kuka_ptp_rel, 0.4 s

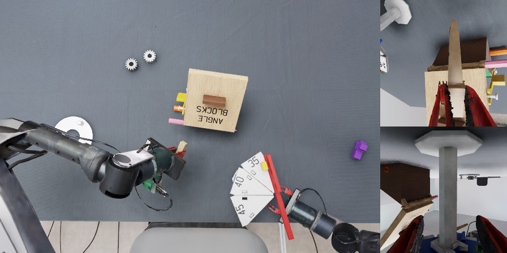R joints -34 98 -42 -11 25 126, 178 -217 96, 49 80 -34, -85 52 0, 47. L joints -41 148 -33 25 73 94, 302 39 237, 21 -43 -88, 56 79 -25, 15. Camera 279 0 995, 11 1 -99, -2 -100 -1

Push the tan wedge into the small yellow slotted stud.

R: GRIP(47.8)
L: PTP_REL {A1 -2.53, A2 1.75, A3 2.09, A4 0.05, A5 -1.24, A6 1.20}
L: GRIP(0.0)
